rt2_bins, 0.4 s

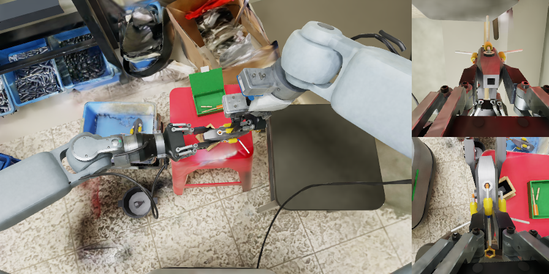R 401 -55 589, -8 36 -93, 98 22 0, 11. L 391 -9 566, 21 -95 -21, 98 22 0, 29. Camera 154 3 1285, 31 1 -95, 0 -100 -1

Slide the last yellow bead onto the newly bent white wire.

0 128 130 128 128 128 128 255 128 128 128 128 128 128 255
